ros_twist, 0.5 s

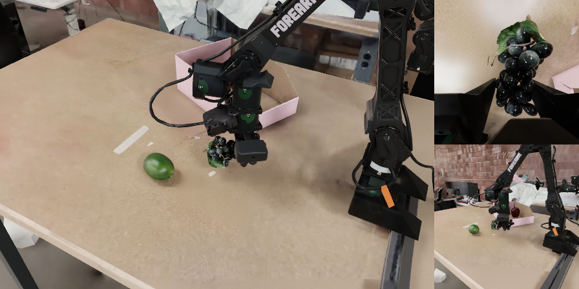R 276 53 64, 2 -6 -100, 60 -80 6, 52. Camera 36 633 607, 36 -68 -64, -88 -48 2

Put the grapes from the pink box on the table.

twist: {linear: {x: -0.003, y: 0.004, z: -0.058}, angular: {x: -0.01, y: 0.00, z: 0.00}}
gripper: {position: 0.080}
